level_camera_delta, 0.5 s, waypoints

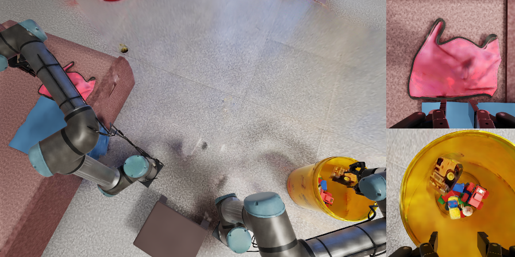R 708 931 34, 0 100 -1, 1 -1 -100, 59. L -736 826 509, 0 100 0, 93 0 -37, 35. Camera 1386, 0 96 29, 100 0 0

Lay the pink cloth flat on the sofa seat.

R500499500500499500501 L498502500500500500501
